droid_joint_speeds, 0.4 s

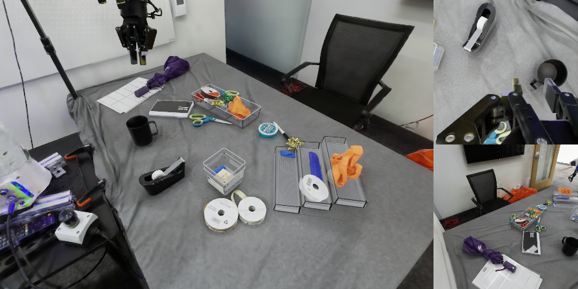R joints 4 -7 -1 -122 -10 100 -23, 445 -22 356, -26 -19 -95, -48 88 -5, 32. Camera 266 -730 624, 39 63 -68, 82 -57 -5

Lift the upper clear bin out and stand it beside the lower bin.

[0.00, 0.23, 0.00, 0.04, -0.31, 0.11, -0.22, 0.64]
